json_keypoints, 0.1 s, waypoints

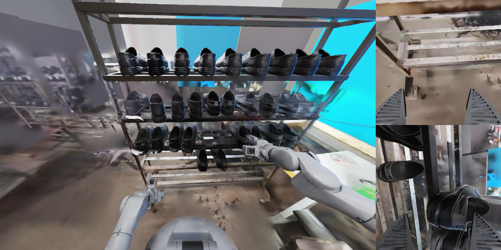R 552 -353 75, 81 -6 -58, 58 -4 82, 119. L 438 234 -281, 52 0 -86, -1 -100 -1, 119. Base. Camera 44 25 559, 84 0 -54, 0 -100 1
{"right": {"points": [454.4, -345.7, 144.7, 511.8, -350.1, 18.5, 592.1, -356.3, 132.0]}, "left": {"points": [375.8, 234.1, -177.9, 437.5, 165.1, -281.0, 438.5, 303.7, -280.0]}, "base": [0.0, 0.0, 0.000]}

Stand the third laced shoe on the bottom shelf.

{"right": {"points": [452.1, -344.4, 137.6, 517.9, -349.5, 15.3, 590.6, -355.4, 134.9]}, "left": {"points": [375.7, 234.1, -178.2, 437.4, 165.1, -281.3, 438.4, 303.7, -280.3]}, "base": [-0.5, -0.2, 0.000]}
